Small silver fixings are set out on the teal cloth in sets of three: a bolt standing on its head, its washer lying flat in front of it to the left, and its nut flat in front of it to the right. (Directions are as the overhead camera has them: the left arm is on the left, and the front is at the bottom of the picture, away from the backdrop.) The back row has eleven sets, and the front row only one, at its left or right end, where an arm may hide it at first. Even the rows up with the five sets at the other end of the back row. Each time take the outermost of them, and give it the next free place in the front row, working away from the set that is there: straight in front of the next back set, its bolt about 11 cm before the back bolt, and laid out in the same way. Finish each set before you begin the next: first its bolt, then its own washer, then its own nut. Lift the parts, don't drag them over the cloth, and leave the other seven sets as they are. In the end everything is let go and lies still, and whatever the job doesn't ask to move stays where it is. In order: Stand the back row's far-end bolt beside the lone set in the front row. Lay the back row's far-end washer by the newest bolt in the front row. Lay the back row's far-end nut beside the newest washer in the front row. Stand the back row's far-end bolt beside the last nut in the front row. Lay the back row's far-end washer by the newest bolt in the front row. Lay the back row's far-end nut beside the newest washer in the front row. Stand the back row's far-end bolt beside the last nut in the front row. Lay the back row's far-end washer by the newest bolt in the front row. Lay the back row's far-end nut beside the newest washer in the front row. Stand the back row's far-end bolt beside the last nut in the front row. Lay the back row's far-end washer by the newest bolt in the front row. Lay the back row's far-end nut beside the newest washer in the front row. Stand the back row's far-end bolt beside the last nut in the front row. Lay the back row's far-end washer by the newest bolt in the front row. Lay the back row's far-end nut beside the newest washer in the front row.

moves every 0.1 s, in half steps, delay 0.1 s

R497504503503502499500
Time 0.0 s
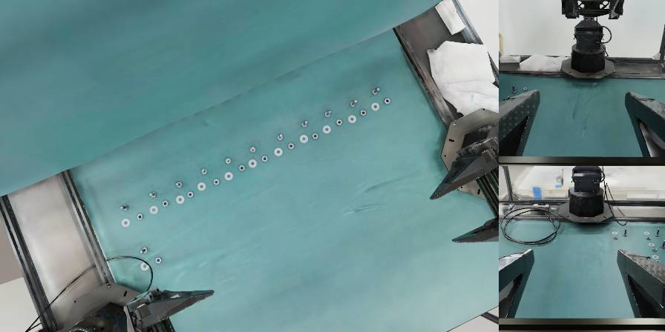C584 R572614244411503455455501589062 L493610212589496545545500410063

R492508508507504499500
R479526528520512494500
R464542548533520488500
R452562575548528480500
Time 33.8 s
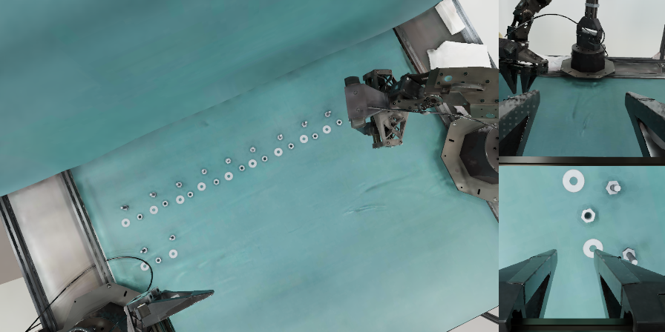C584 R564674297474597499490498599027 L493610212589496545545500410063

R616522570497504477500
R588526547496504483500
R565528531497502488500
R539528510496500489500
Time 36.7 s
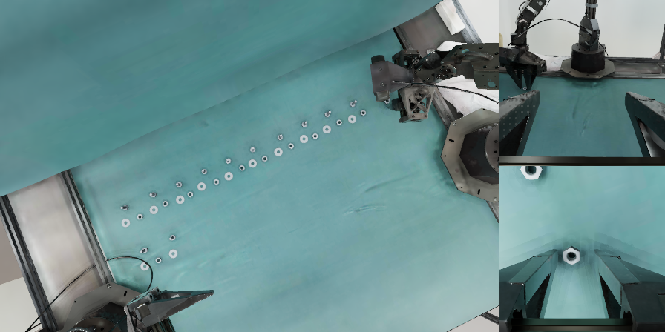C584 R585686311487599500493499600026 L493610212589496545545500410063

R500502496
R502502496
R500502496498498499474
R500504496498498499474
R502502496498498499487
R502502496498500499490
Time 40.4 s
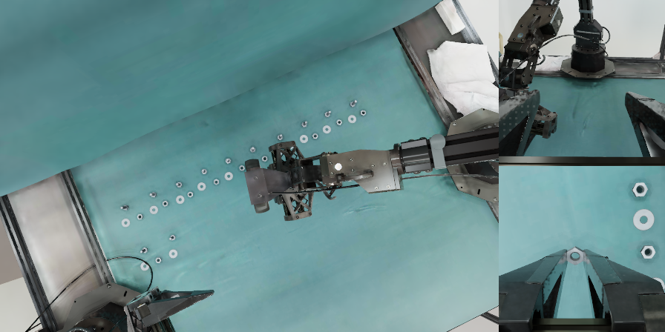C584 R510676256460591491478500598011 L493610212589496545545500410063

R364466397495492522490
R364460397494492524490
R366456396494492524490
R366452396494494524490
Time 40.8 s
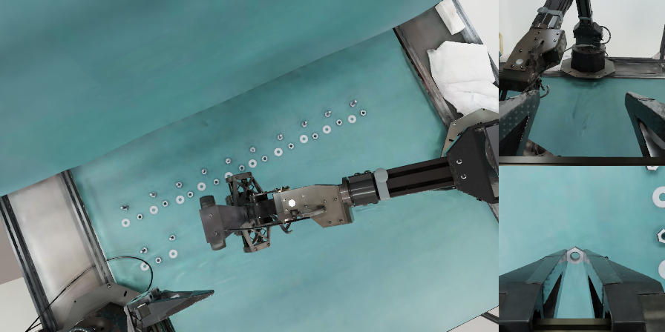C584 R488677240452587487474500597011 L493610212589496545545500410063

R386452411495494522490
R408450425494496519490
R434450447495498517490
R453452462495498515490
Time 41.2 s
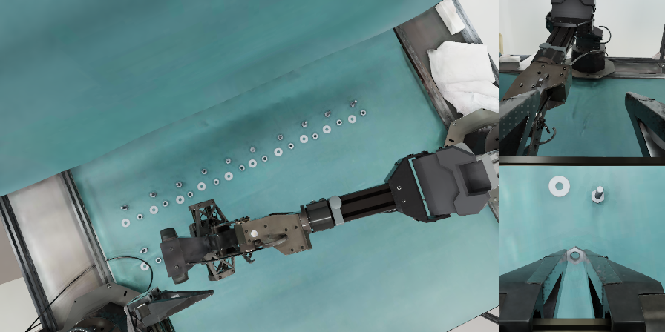C584 R470677227447583484471499596011 L493610212589496545545500410063

R469452476496498514490
R481450483495500511490
R487446484496500509490
R489444484496500509490
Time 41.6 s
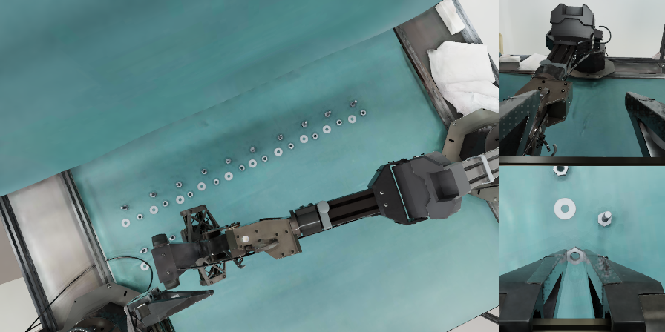C584 R467679225446583484471499596011 L493610212589496545545500410063

R489446486495500511490
R489444484495500511490
R491442485495500511490
R493448486498498510490
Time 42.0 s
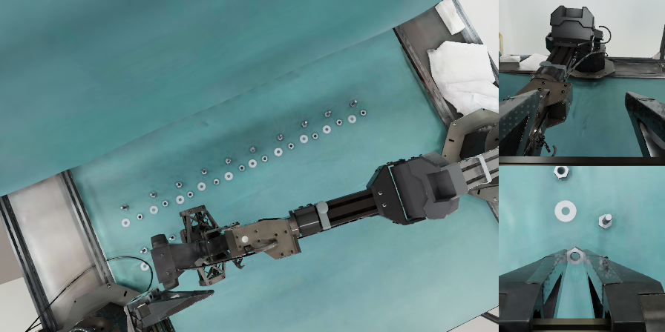C584 R466679225446582484471500596011 L493610212589496545545500410063

R493464491499500508490
R495488496499500506490
R496516500
R497534503
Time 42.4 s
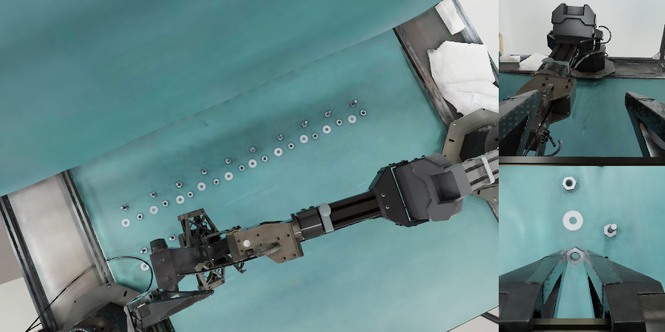C584 R466676223443580483470499595011 L493610212589496545545500410063

R498542504
R503550503
R505556504
R505556504
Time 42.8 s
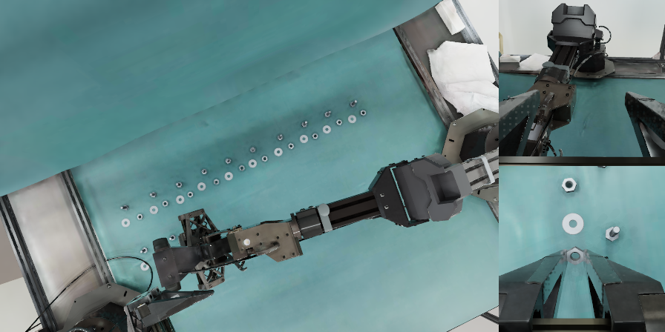C584 R465679222441579482470499595011 L493610212589496545545500410063

R506556507
R508548508
R508542506
R507534505
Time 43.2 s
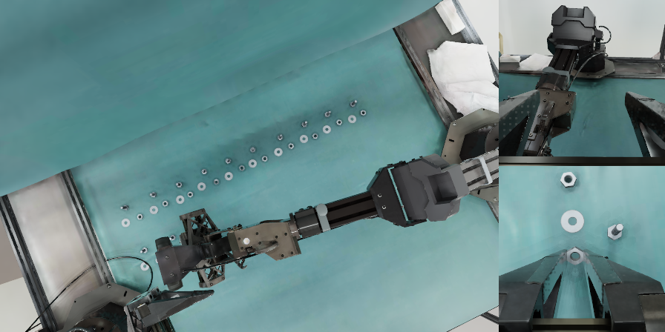C584 R465683222441579482470499595011 L493610212589496545545500410063

R507532505
R504528506
R506530507
R505522504
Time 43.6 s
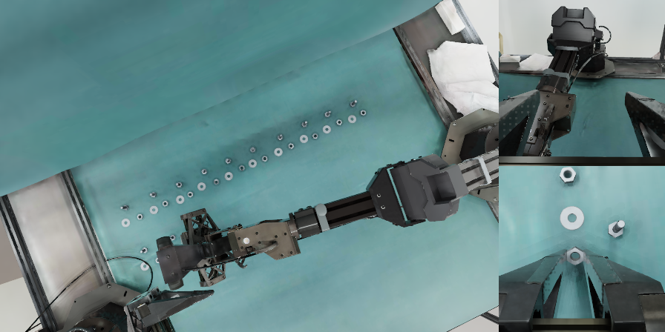C584 R465684223441579482470499595011 L493610212589496545545500410063

R502512505501500498514
R501510503499500497511
R501506503500500500508
hold
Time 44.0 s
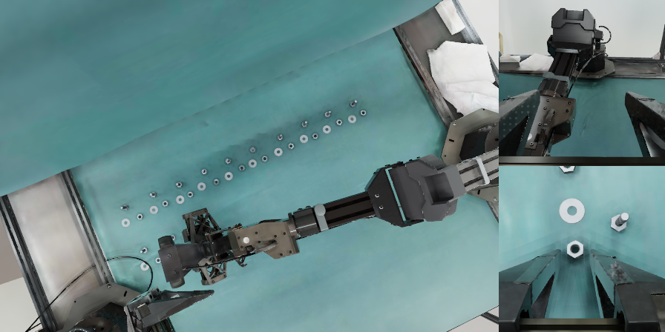C584 R466687223442580482470500595021 L493610212589496545545500410063

R498498504
R501498503
R501498503
R501498503
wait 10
R500492500
R500484500
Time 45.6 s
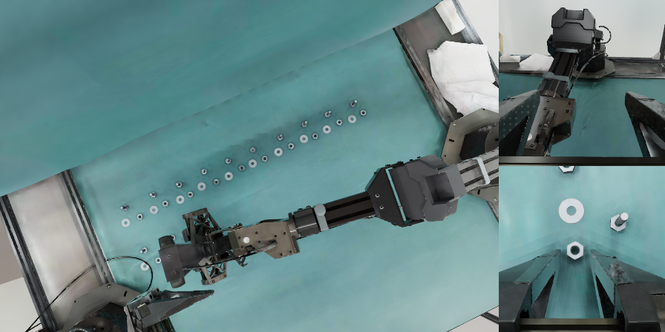C584 R466687223442580483470499595021 L493610212589496545545500410063

R499466502
R498452499
R500438504
R503428512
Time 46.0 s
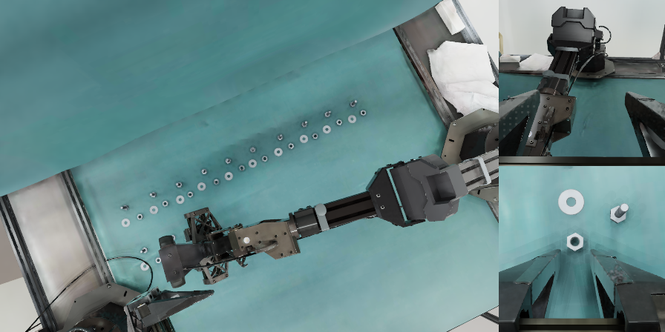C584 R468686224445582484470499595021 L493610212589496545545500410063

R523432527498498506500
R539446545
R564456574498498504500
R586464592
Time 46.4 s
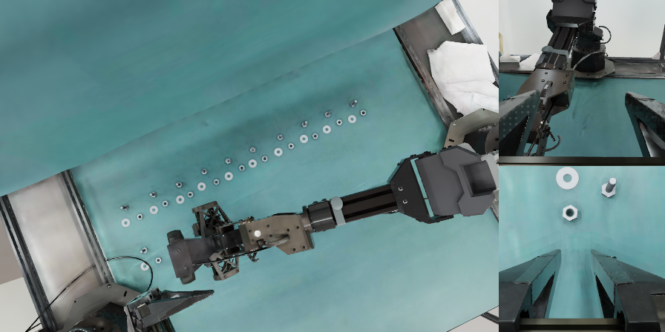C584 R475681228447583483468499595021 L493610212589496545545500410063

R598466601497498501500
R602468606
R604472602498500499500
R606478598498500499500
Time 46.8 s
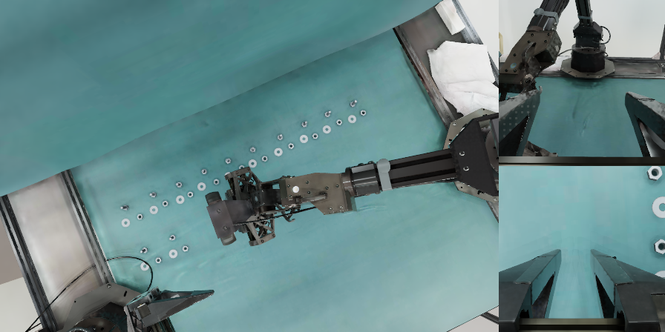C584 R493678246449584481465499594021 L493610212589496545545500410063

R607484599499500497500
R607488599499500497500
R607492601499500497500
R608496602499500497500
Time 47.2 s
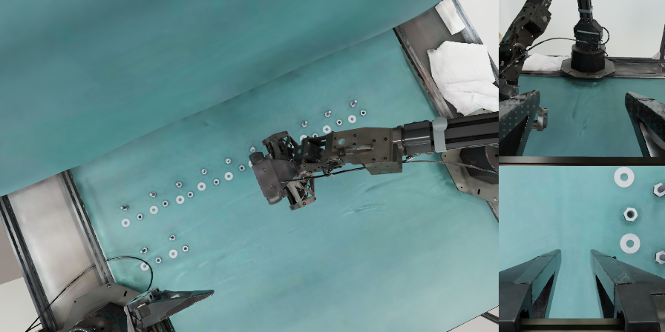C584 R513675263452585481461499592021 L493610212589496545545500410063

R608502602497502497500
R609504600498502495500
R611508601498502495500
R612510599499500493500
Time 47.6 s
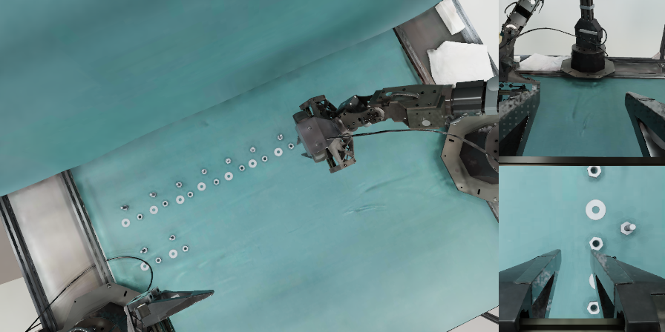C584 R533674281453586480459499591021 L493610212589496545545500410063

R612510599499500493500
R612512594499500493500
R600512585499500493500
R589514576498500495500
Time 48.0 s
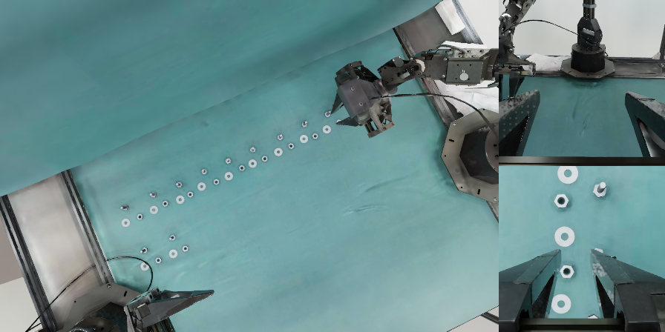C584 R552675299456588481457498590021 L493610212589496545545500410063

R566520555498500495500
R547524538496502494500
R524522515
R511522505
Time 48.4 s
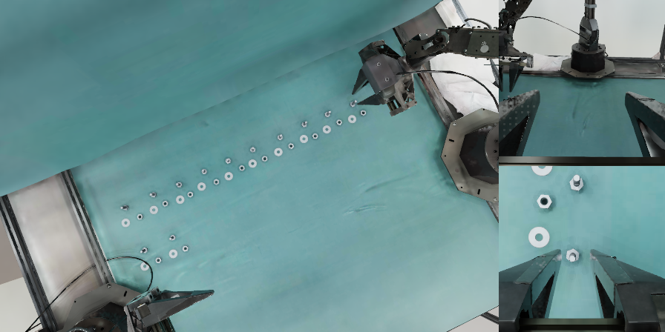C584 R563676309457588481457498590021 L493610212589496545545500410063

R503518497
R502518496
R501516498
R501518498
R503518497
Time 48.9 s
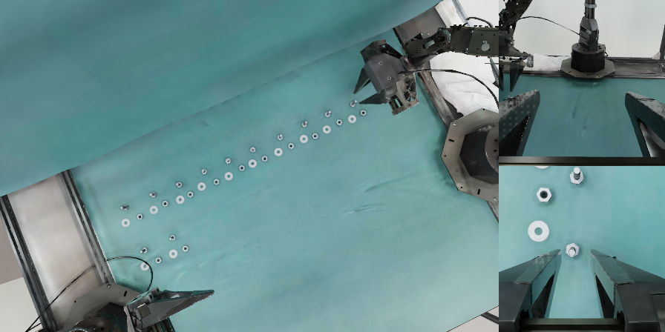C584 R564677309458589481457499590021 L493610212589496545545500410063

R501512498
R500506500
R500504500
hold
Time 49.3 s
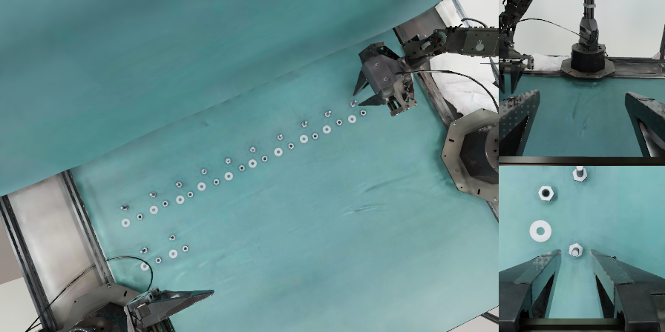C584 R564678309459589480457501590021 L493610212589496545545500410063

hold
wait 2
R497506501
R498516499501498503500
R496522500
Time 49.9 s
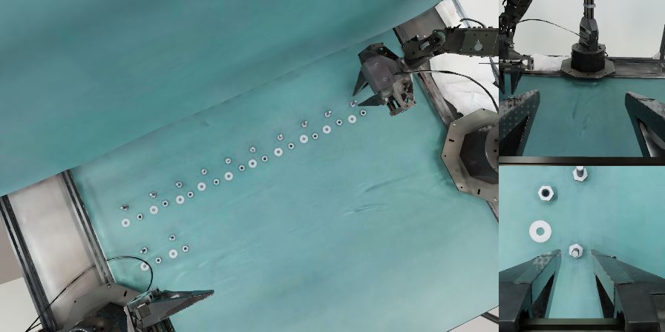C584 R564679309459589479457501590021 L493610212589496545545500410063

R500530496
R502526496
R504524495
R503516497
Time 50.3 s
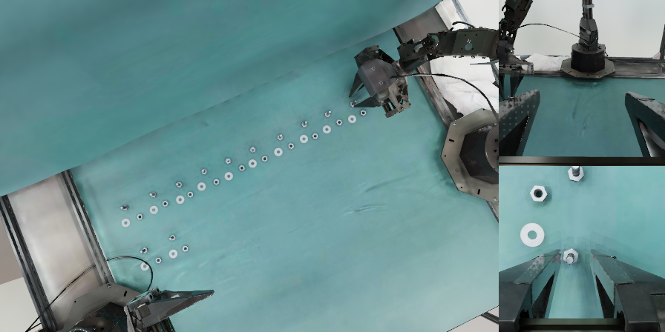C584 R563683309458588480456500590021 L493610212589496545545500410063

R504512495
R504506495
R504504495
R504504495
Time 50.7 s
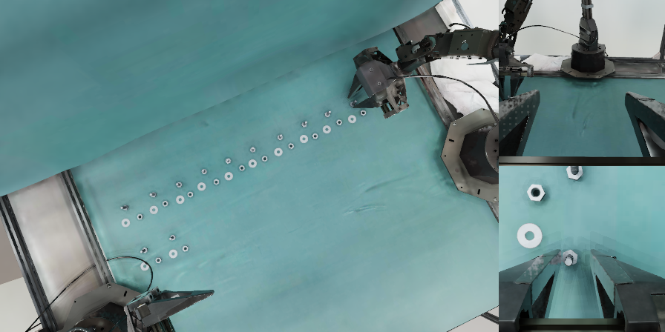C584 R563685309458588480457500590021 L493610212589496545545500410063

R504502495
R503502497
R503502497
R501500498500500500479
R500498500500500500479
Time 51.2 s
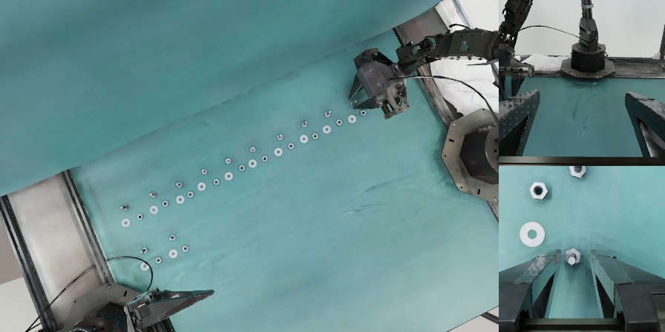C584 R564685309458588480457500590015 L493610212589496545545500410063

R501500498500500500491
hold
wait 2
R497490501
R500482500
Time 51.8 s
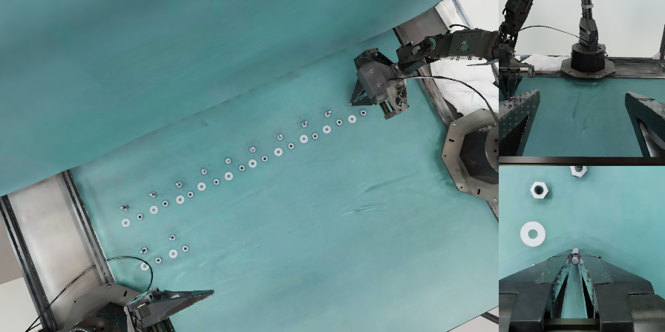C584 R564685309458588480457500590002 L493610212589496545545500410063

R500462500
R497448501
R494446504
R493450506
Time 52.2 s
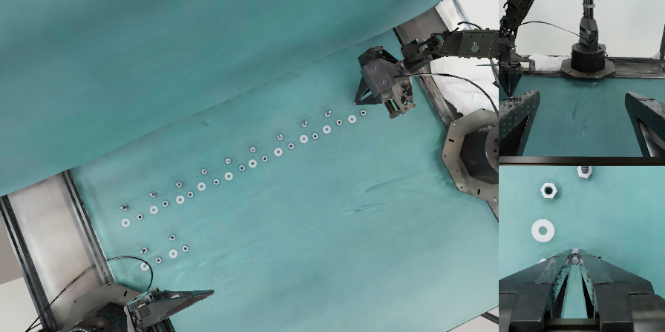C584 R565680308459589479457502590002 L493610212589496545545500410063

R492462508
R492474508
R491484507
R491488507
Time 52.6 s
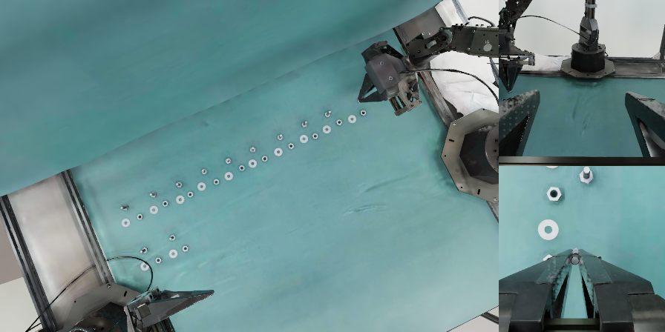C584 R565675308459589479456501590002 L493610212589496545545500410063

R492488508
R491488507
R491490507
R493494506
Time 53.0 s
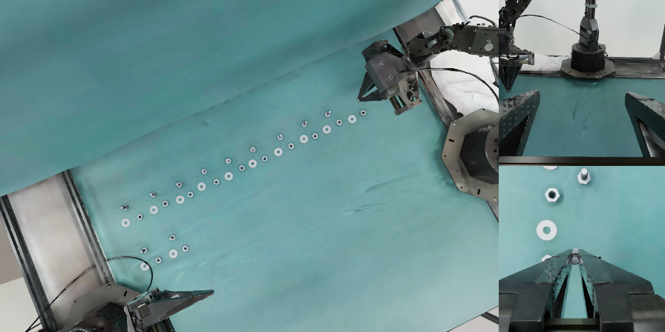C584 R565675308459589479456501590002 L493610212589496545545500410063

R497496503
R497496501
hold
hold
